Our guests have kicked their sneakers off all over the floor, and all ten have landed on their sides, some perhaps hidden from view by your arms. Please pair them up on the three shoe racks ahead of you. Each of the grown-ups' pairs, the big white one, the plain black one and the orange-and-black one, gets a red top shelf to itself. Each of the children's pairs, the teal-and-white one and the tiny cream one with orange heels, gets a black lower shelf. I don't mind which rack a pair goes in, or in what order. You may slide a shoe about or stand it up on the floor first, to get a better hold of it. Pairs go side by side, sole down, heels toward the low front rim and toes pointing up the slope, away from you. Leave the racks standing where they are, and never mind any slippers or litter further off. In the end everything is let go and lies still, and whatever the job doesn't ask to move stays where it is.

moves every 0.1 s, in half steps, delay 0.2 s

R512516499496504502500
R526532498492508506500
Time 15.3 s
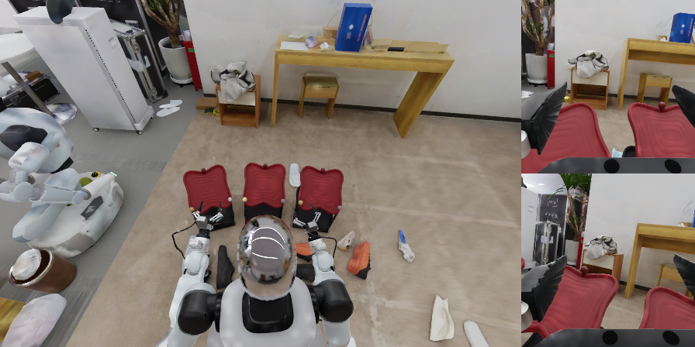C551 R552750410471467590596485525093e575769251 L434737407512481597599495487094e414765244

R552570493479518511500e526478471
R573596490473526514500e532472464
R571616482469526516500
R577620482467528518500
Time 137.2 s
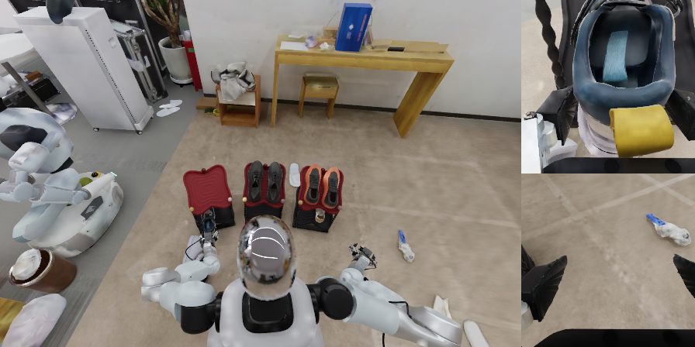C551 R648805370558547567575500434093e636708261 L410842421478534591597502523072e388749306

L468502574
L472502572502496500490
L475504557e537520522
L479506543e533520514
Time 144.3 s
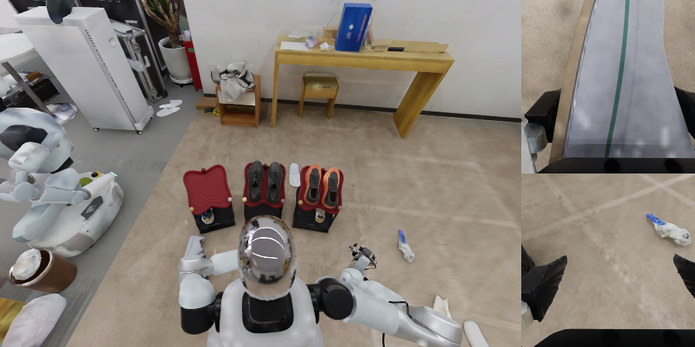C551 R648805370558547567575500434093e636708261 L518879354549586491501489401081e416760324

L504434498500500498460
L512426509502500496460
L513450511502500496460
L512478507502500496460
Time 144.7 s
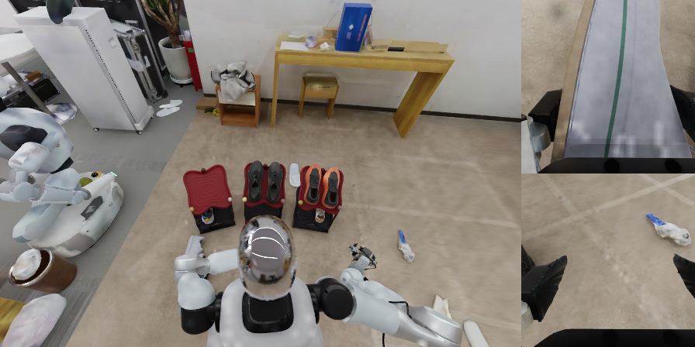C551 R648805370558547567575500434093e636708261 L516872351548587489501487401078e412758324

L506494504
L504494504
L506494502
L506494502
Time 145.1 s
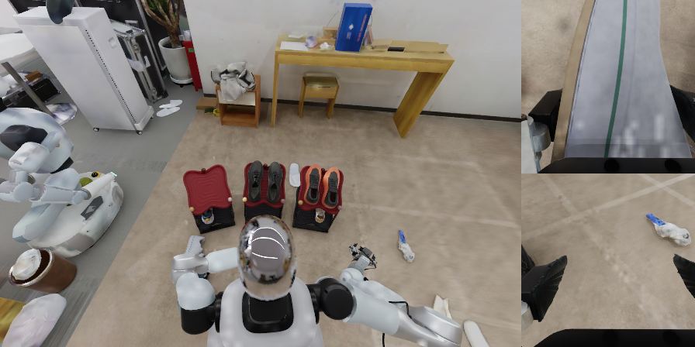C551 R648805370558547567575500434093e636708261 L517868352549587490501488401078e410756324

L504494504
L504496504
L502498504
hold
hold
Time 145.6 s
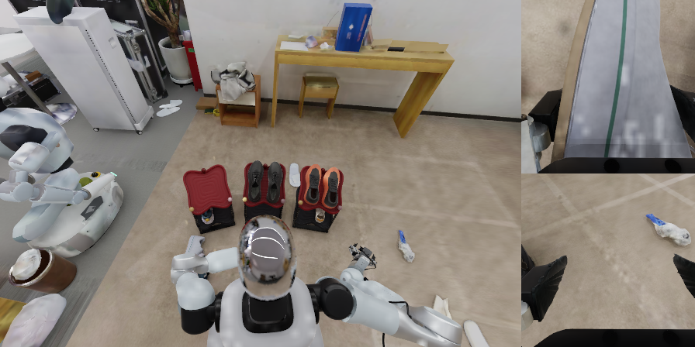C551 R648805370558547567575500434093e636708261 L518868352550586490501488401078e409756324

hold
L488500505494494498490
L473500508486486495490
L441504519474470493490
L421504523465460490490
L404506531461454490490
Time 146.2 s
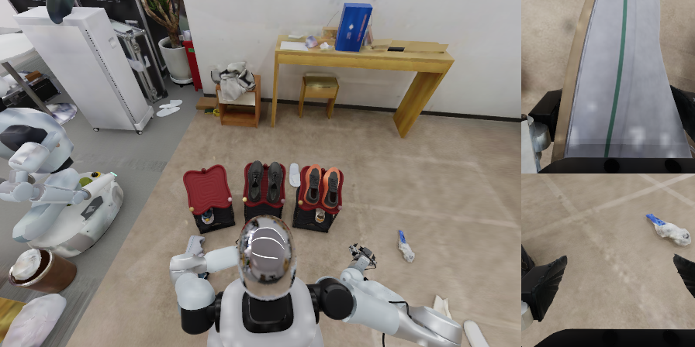C551 R648805370558547567575500434093e636708261 L515866354553584488508481402078e407756323

L402506532459452488490
L402506530457450487490
L400508530457450487490
L400508530457450487490
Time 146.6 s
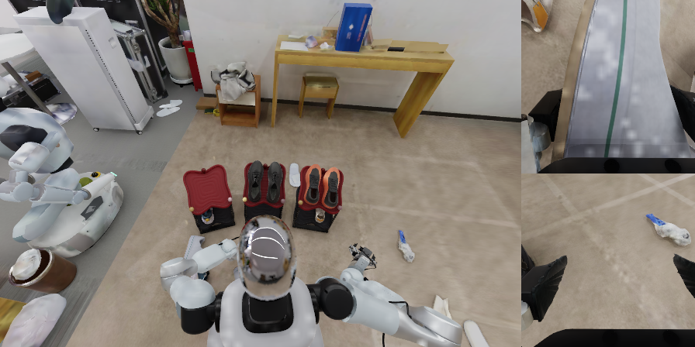C551 R648805370558547567575500434093e636708261 L498866359566574484534453419078e401755317

L400508530457450487490
L402512528459452488490
L404516527461454488490
L425526520468464492490
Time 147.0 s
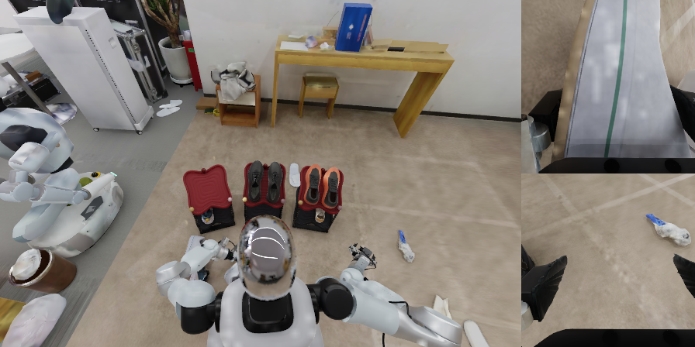C551 R648805370558547567575500434093e636708261 L480866365578561489550428452078e399756313

L445534513476474495490
L476534505486486497490
L486538503494494500490
L494528500
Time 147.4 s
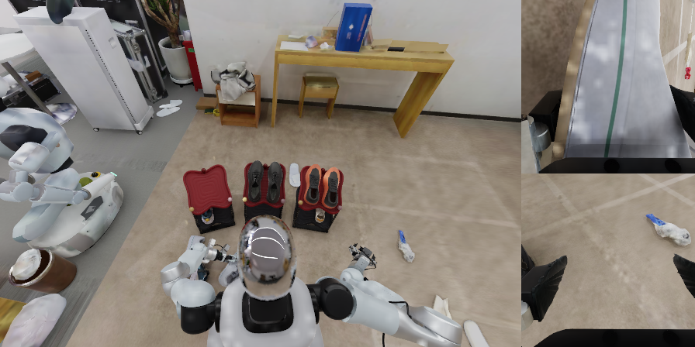C551 R648805370558547567575500434093e636708261 L468870368584555495553418479077e403758314

L494522498e523502519
L492510496498498502517e501496510
L494502494498500502517
L498498492500502502514
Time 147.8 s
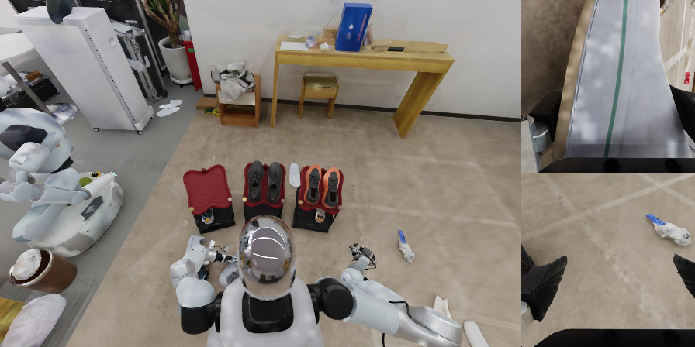C551 R648805370558547567575500434093e636708261 L467875369584554497553417482078e410761318

L502496492500502502506
L502498492
L500500492
L498504492
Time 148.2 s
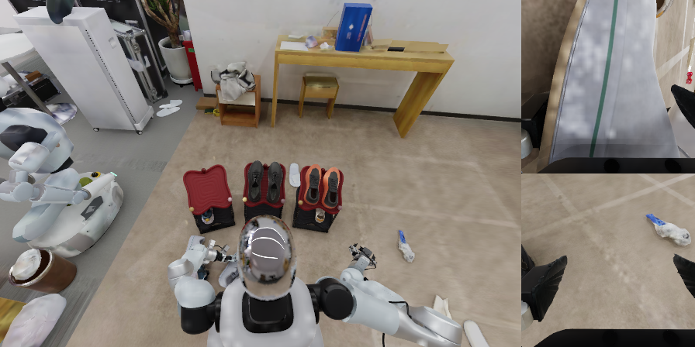C551 R648805370558547567575500434093e636708261 L467874370583555497554418481093e408759318

L498504492
L498504492
L498504492
L498504492
L498502494
L498502496
hold
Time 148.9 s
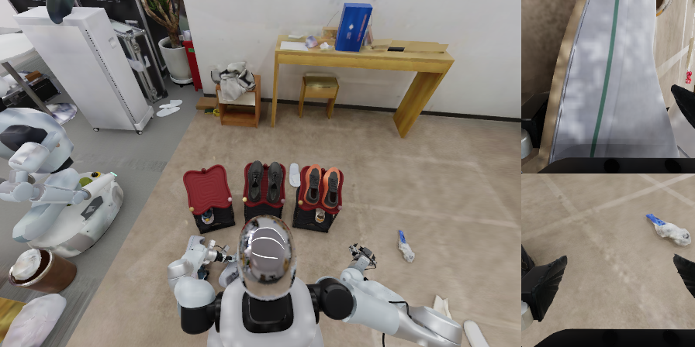C551 R648805370558547567575500434093e636708261 L467874369583555496553418481093e407759318

hold
L490498499498500500500
L482496499
L466488502
L454478505
L446474507
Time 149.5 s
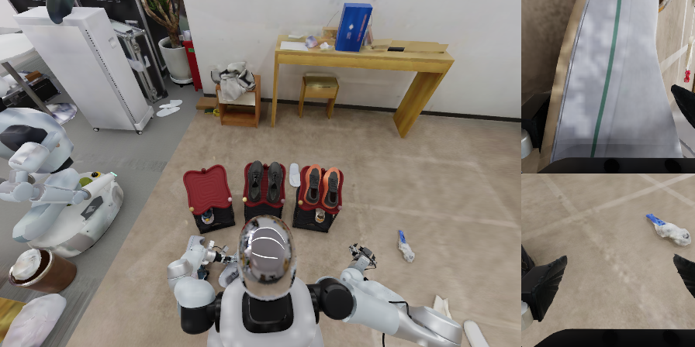C551 R648805370558547567575500434093e636708261 L465874368584555495553417482093e407759318

L450472507
L452460507504498504500
L450446507508498508500
L456420497517500519500
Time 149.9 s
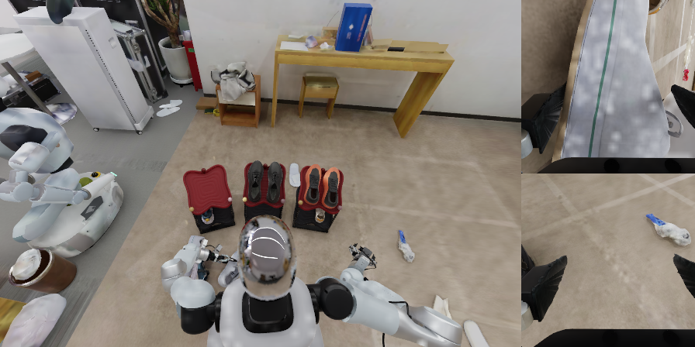C551 R648805370558547567575500434093e636708261 L455869368583556496554418482093e399754315

L467408486524500531500e371386410
L474416458536502544500e382372391
L480436435543504555500
L485462409543504561500
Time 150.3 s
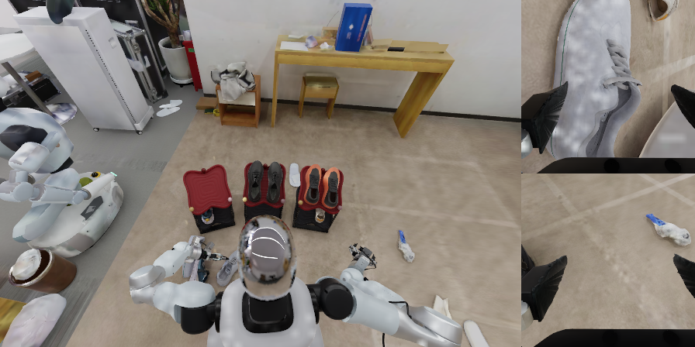C551 R648805370558547567575500434093e636708261 L441857368569572507571434474093e378738301

L490478403543502561500
L491490405541502558500
L488496403537500556500
L494496428528500540500
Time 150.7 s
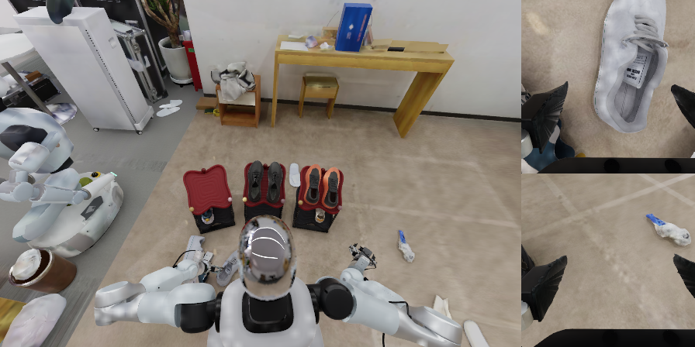C551 R648805370558547567575500434093e636708261 L431852355529589535591486461093e367720283

L501502446517500525500
L499500478509500513500
L505500490
hold
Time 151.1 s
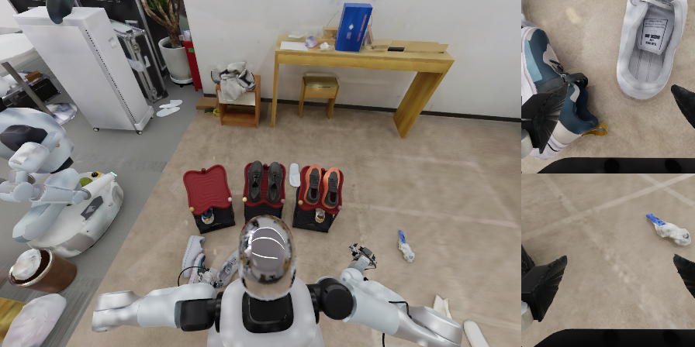C551 R648805370558547567575500434093e636708261 L427851343504586551591518462093e367721279

L500498504
L500498504
L500498504
L500498504
hold
L507510514500502498483
L512522527500504498483
L516538543500506500460
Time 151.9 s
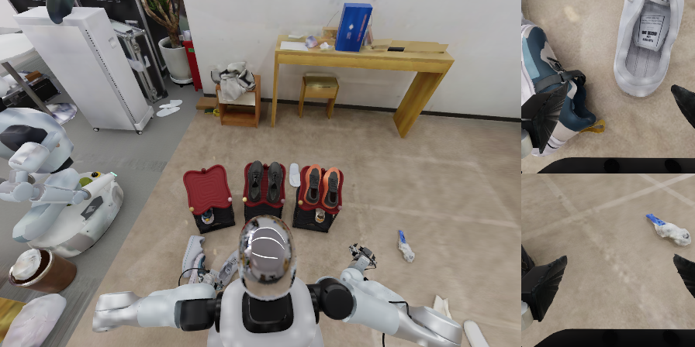C551 R648805370558547567575500434093e636708261 L428852342505586551590518461091e368723279

L517548551500508502468
L511546547502506502473
L504540536502502502488
L499540526500500500495
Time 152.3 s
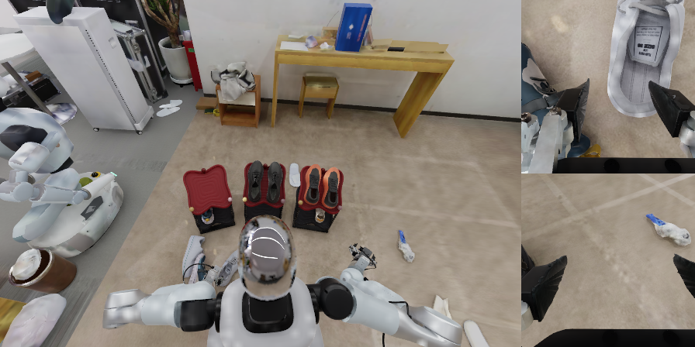C551 R648805370558547567575500434093e636708261 L432859350507586551589518457052e370730282

L501538524
L497536524
L501536522
L501536524
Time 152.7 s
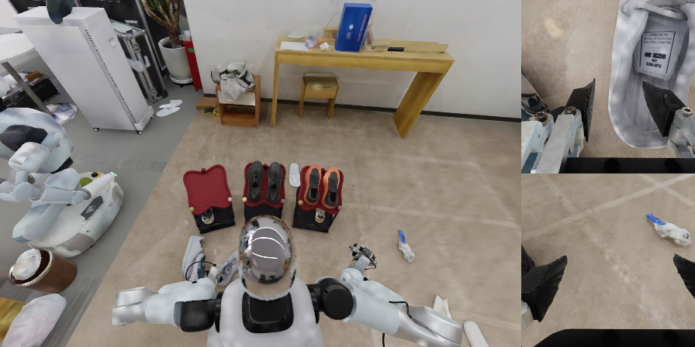C551 R648805370558547567575500434093e636708261 L433867355508586551588518457044e374736285

L499536524
L499528520
L497522514
L500512508500500500460
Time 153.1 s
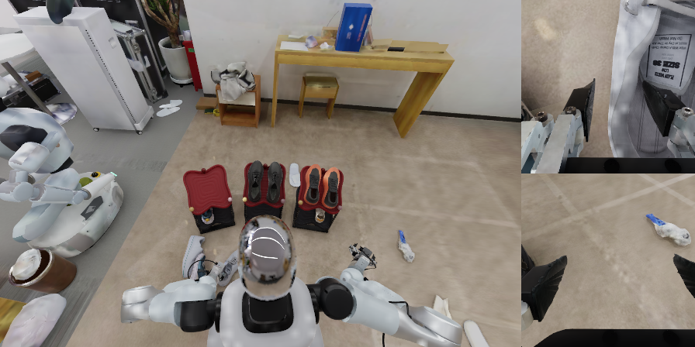C551 R648805370558547567575500434093e636708261 L434874360508586551588518457044e377741287

L498504504500500502460
L500498502500500500465
L500498502500500500484
L502498500500500500486
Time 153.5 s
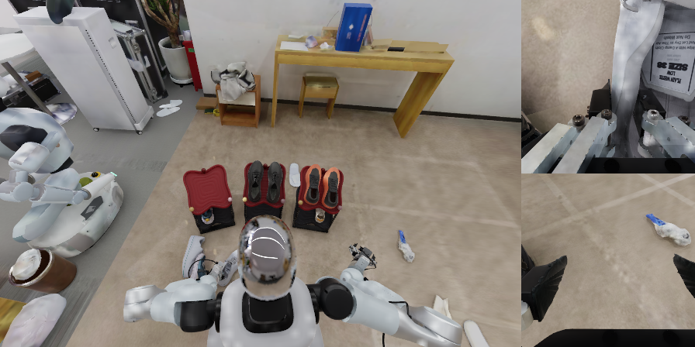C551 R648805370558547567575500434093e636708261 L433876361507586551588519457015e379743288

L502498502500500500487
L502478502500500500487
L502456502
L502422506e471460478
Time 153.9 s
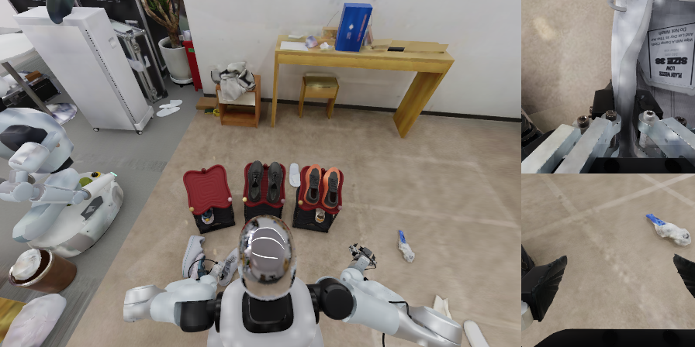C551 R648805370558547567575500434093e636708261 L433875360507586551588519457013e378742288

L504398508e465448474
L508410508
L512432507
L508466502
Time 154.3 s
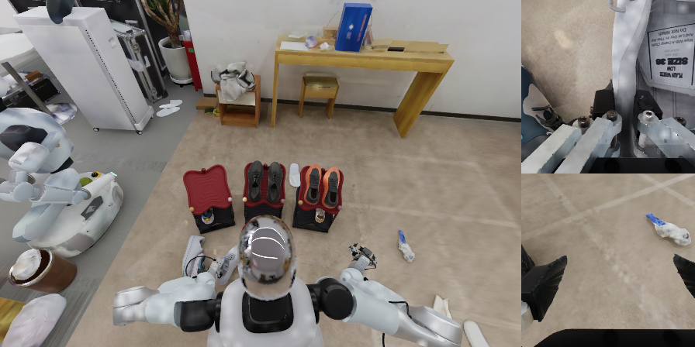C551 R648805370558547567575500434093e636708261 L432861360506586551588519457013e373735285

L502484508
L500496506
L500496504
L500496504
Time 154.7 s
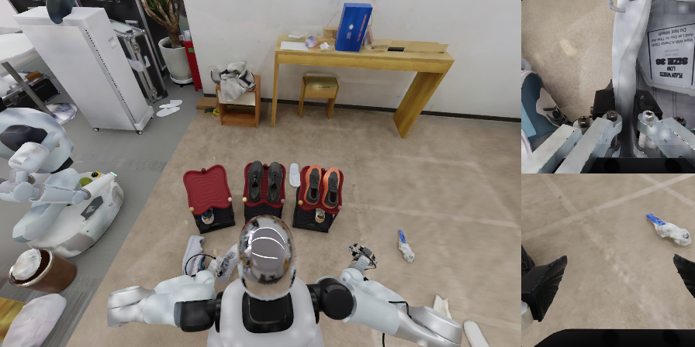C551 R648805370558547567575500434093e636708261 L433855360507586551588519457012e371731284

L500496504
L500496504
L500498504
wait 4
L500478502502496498490
L500458502506492498490
L498416504510486499490
L500388504514480497490
L493368524518476495490
